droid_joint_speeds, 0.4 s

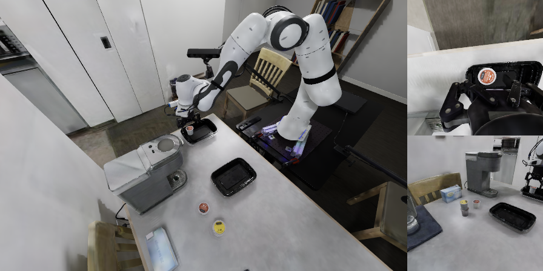R joints -47 36 8 -107 -7 143 -116, 487 -406 55, 0 0 -100, -99 17 0, 88. Camera 822 175 746, -40 -52 -75, -79 61 0

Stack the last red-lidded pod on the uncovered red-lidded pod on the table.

[0.00, 0.02, 0.00, 0.02, 0.00, 0.00, -0.01, 0.61]
